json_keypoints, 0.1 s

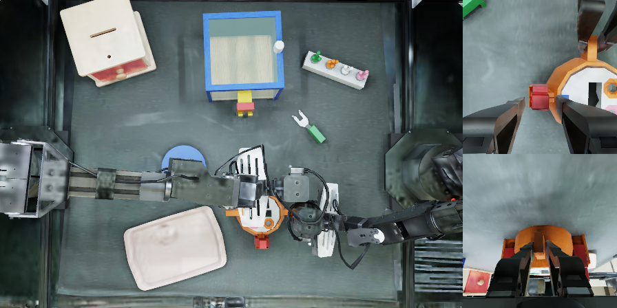R -93 -144 46, 6 65 -76, -100 10 0, 12. L -29 -71 86, 1 -35 -94, -100 -4 0, 33. Camera 0 -2 870, 5 0 -100, 1 -100 0
{"right": {"points": [-100.6, -221.9, 137.6, -77.3, -145.7, 46.4, -109.3, -142.5, 46.5]}, "left": {"points": [-30.4, -29.0, 198.2, -54.9, -72.0, 85.8, -2.4, -69.8, 85.9]}}

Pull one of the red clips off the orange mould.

{"right": {"points": [-100.4, -221.7, 137.7, -83.2, -144.9, 46.5, -103.1, -142.9, 46.6]}, "left": {"points": [-29.5, -28.9, 201.8, -54.5, -73.0, 89.8, -1.3, -70.8, 89.7]}}
